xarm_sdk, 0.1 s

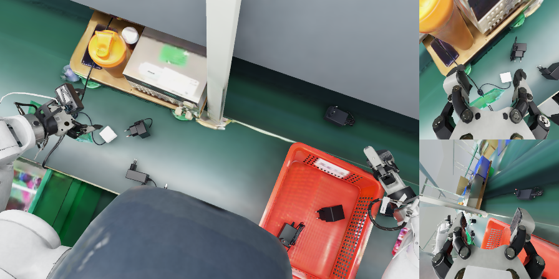R 441 -346 218, 73 65 -23, 23 -54 -81, 101. L 305 376 148, 66 -40 -64, -63 -76 -17, 92. Camera 192 -13 1002, 17 6 -98, 34 -94 0
right.set_servo_cartesian([441.4, -345.6, 217.5, -105.7, -33.0, -39.7])
right.set_gripper_position(715)
left.set_servo_cartesian([305.0, 376.3, 148.5, -164.9, -48.6, -51.2])
left.set_gripper_position(652)

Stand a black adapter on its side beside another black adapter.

right.set_servo_cartesian([404.5, -305.1, 229.6, -103.9, -16.1, -40.0])
right.set_gripper_position(656)
left.set_servo_cartesian([289.7, 318.0, 120.7, -174.4, -43.7, -49.3])
left.set_gripper_position(570)
